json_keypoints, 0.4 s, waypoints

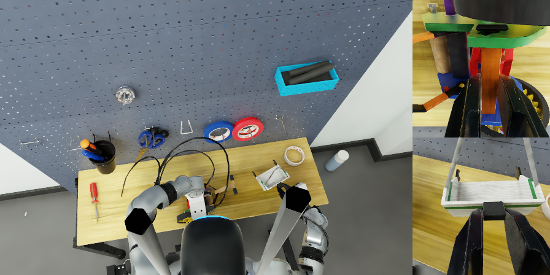R 276 -261 152, 81 41 -41, 45 -89 -1, 18. L 270 41 85, 4 3 -100, -16 99 2, 13. Camera 6 17 1128, 43 -3 -90, -4 -100 1
{"right": {"points": [178.0, -310.4, 201.1, 267.2, -244.2, 151.9, 284.0, -278.0, 151.6]}, "left": {"points": [265.0, 37.6, 204.9, 267.0, 57.5, 85.5, 272.2, 25.1, 84.7]}}

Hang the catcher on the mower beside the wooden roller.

{"right": {"points": [147.9, -313.4, 182.2, 226.0, -239.8, 127.3, 239.5, -257.9, 126.8]}, "left": {"points": [270.1, 37.4, 211.2, 278.3, 48.7, 91.6, 277.8, 28.7, 91.3]}}
